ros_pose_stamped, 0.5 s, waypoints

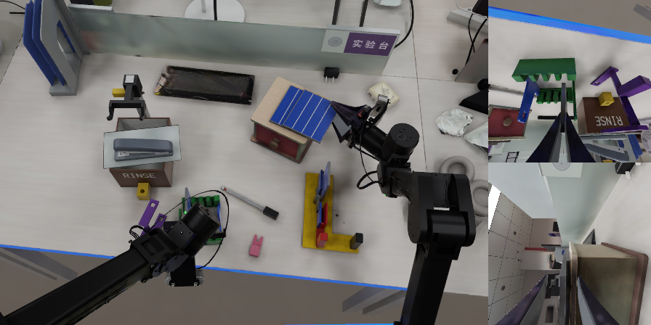R 555 -217 118, 72 69 0, -1 1 -100, 40. L 269 128 94, 50 3 -86, -5 100 0, 6. Camera 1 0 953, 44 0 -90, -1 -100 -1
right_pose: {position: {x: 0.5550, y: -0.2172, z: 0.1183}, orientation: {x: -0.649, y: 0.281, z: -0.271, w: 0.653}}
right_gripper: {position: 0.0395}
left_pose: {position: {x: 0.2694, y: 0.1278, z: 0.0944}, orientation: {x: -0.024, y: 0.965, z: 0.008, w: 0.260}}
left_gripper: {position: 0.0056}

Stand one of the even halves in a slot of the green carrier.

right_pose: {position: {x: 0.5543, y: -0.2170, z: 0.1191}, orientation: {x: -0.651, y: 0.280, z: -0.270, w: 0.651}}
right_gripper: {position: 0.0402}
left_pose: {position: {x: 0.2674, y: 0.1298, z: 0.0904}, orientation: {x: -0.033, y: 0.961, z: 0.007, w: 0.275}}
left_gripper: {position: 0.0000}
